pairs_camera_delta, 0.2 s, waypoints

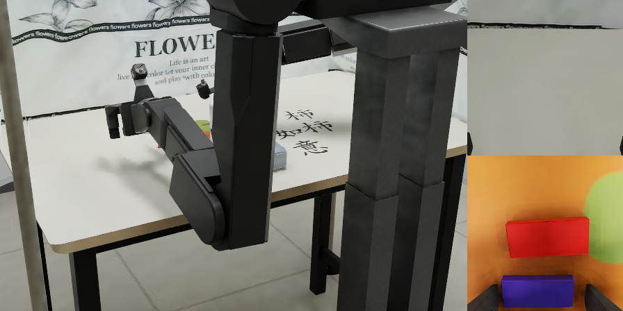R 10 -65 1586, -11 92 38, -25 -40 88, 57. L -215 -79 1463, -46 -1 89, 87 -18 45, 99. Camera 601, 0 -91 -41

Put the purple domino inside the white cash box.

R: position x=+1 y=+0 z=-1 rotation rx=+0.2 ry=-0.3 rz=-0.3 grip=-15
